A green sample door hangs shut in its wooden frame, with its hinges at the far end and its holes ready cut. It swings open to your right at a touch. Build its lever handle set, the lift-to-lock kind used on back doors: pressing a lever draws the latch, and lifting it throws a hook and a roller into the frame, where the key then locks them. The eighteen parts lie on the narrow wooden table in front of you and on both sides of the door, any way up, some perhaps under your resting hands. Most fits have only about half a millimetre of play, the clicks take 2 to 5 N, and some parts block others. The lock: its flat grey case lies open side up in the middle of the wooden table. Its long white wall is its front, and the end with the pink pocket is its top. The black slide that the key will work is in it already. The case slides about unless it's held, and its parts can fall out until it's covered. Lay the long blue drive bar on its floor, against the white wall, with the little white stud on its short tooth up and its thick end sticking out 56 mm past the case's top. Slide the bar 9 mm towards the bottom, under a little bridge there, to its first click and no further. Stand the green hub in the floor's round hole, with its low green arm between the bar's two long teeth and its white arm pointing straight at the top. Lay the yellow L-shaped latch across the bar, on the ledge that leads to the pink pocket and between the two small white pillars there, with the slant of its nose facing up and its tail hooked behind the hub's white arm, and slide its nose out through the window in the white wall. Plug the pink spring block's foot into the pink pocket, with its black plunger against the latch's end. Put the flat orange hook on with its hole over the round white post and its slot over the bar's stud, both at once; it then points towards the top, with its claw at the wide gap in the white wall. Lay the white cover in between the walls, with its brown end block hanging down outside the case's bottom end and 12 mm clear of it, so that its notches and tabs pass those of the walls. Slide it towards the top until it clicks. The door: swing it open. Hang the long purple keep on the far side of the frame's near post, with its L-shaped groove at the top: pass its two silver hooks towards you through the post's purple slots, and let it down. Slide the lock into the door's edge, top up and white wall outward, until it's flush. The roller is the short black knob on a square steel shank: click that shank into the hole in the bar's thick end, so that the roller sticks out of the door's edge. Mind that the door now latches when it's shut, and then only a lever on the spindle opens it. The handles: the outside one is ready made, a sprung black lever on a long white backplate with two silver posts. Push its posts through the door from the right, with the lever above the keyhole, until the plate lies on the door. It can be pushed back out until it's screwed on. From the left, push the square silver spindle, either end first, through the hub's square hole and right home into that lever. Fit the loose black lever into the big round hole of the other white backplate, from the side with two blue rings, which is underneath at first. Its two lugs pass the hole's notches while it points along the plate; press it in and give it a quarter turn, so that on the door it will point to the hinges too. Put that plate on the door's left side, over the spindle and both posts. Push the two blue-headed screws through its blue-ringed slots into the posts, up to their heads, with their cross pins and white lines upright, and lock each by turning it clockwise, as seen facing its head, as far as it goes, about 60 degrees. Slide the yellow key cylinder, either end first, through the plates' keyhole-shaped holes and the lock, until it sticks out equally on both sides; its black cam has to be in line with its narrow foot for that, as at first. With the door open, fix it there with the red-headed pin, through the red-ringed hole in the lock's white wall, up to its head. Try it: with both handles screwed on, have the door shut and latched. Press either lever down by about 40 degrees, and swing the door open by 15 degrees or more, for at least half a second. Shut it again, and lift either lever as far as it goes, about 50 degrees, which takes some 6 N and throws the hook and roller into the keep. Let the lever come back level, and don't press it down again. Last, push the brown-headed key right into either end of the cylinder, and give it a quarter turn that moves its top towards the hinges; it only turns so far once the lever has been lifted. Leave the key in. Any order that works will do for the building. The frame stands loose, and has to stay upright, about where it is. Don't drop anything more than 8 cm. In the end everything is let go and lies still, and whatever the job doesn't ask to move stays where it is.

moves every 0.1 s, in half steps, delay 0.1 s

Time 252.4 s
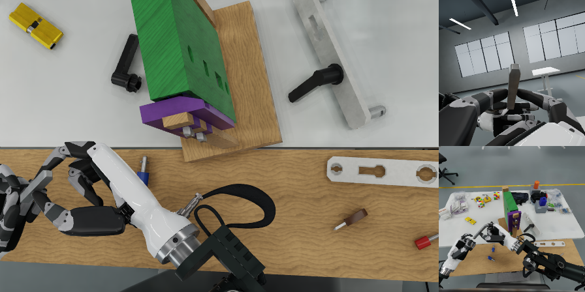C577 R419636254405468496489521597009e527644199 L407643252578443526485524596021e359638153

L514492501500496498500
L514494501500496498500e523508490
L514494499500496498500e523508490
L510494501500494498500
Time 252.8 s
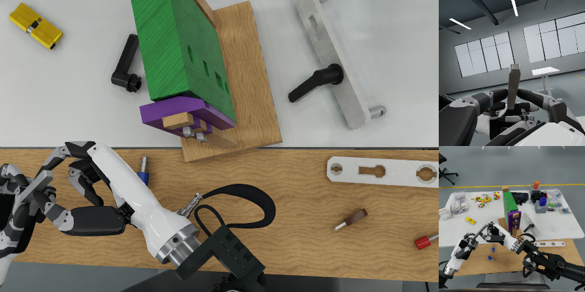C577 R419636254405468496489521597009e527644199 L410642252576442528483524595021e362639151

L510496501
L508496499500500498485
L504496500500500500485
L502498500500500500485
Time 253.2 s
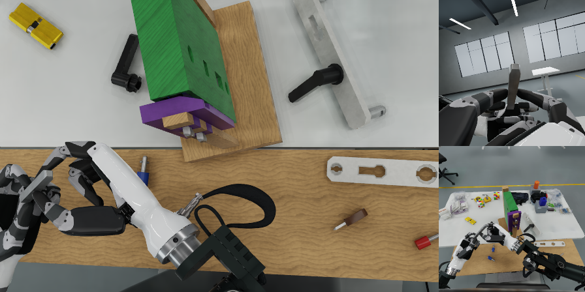C577 R419636254405468497490521597009e527644199 L412642252576442530482525595011e364640150

L498498500500498500493
hold
hold
hold
